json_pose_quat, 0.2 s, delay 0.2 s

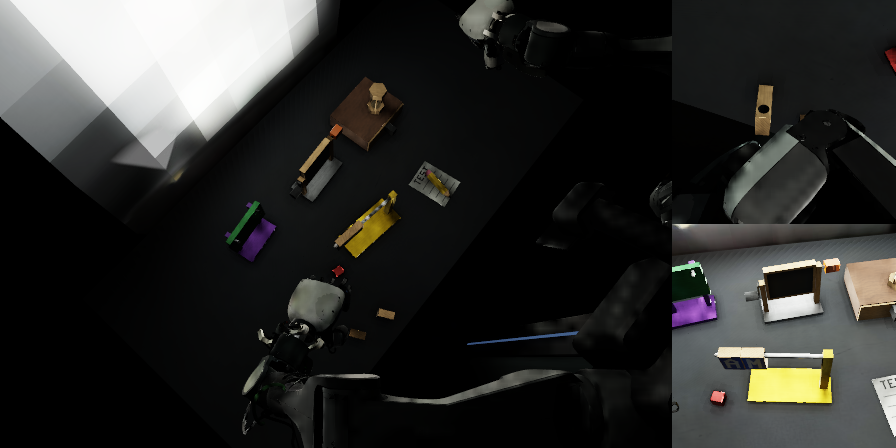R 410 -369 191, 9 18 -98, 89 -46 0, 30, tips -48 -100 66, -48 -44 71, -30 -74 2, -42 -74 -12, -52 -71 -29. L 278 251 96, -48 -29 -83, 53 -85 -1, 27, tips 11 -96 78, 11 -43 78, 18 -73 14, 36 -72 6, 55 -70 -2. Camera 239 317 1011, 19 -21 -96, -76 -65 0
{"right": {"position": [0.410, -0.369, 0.191], "rotation": [0.053, -0.849, -0.519, -0.088], "gripper": 0.030, "thumb": [-0.048, -0.100, 0.066], "index": [-0.048, -0.044, 0.071], "middle": [-0.030, -0.074, 0.002], "ring": [-0.042, -0.074, -0.012], "little": [-0.052, -0.071, -0.029]}, "left": {"position": [0.278, 0.251, 0.096], "rotation": [0.074, 0.919, 0.266, -0.283], "gripper": 0.027, "thumb": [0.011, -0.096, 0.078], "index": [0.011, -0.043, 0.078], "middle": [0.018, -0.073, 0.014], "ring": [0.036, -0.072, 0.006], "little": [0.055, -0.070, -0.002]}}

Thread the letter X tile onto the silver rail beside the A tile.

{"right": {"rotation": [0.054, -0.849, -0.519, -0.088], "gripper": 0.035, "thumb": [-0.048, -0.099, 0.066]}, "left": {"position": [0.268, 0.260, 0.088], "rotation": [0.071, 0.925, 0.232, -0.294], "gripper": 0.034, "thumb": [0.011, -0.095, 0.077]}}
